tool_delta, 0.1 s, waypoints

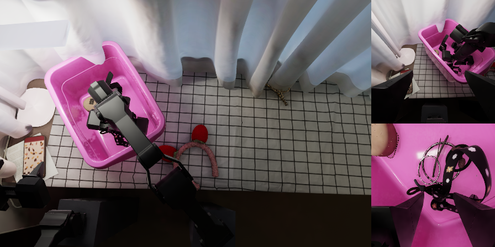R -229 813 213, -23 97 0, 97 23 -10, 48. L -353 521 55, 4 68 73, 100 0 -5, 86. Camera 859, 0 96 28, 100 0 0

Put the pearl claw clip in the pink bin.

R500499498500500500498 L501500500
